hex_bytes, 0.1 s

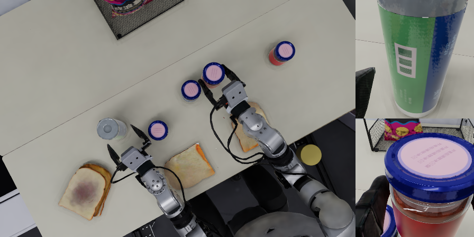R 98 834 158, -57 24 78, 81 -1 59, 59. L -163 899 -5, -63 24 74, 76 -1 65, 83. Camera 986, 0 100 5, 100 0 0

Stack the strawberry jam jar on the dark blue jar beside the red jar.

8027B681282C7FF7FCC7E7FB7FC816800800800000
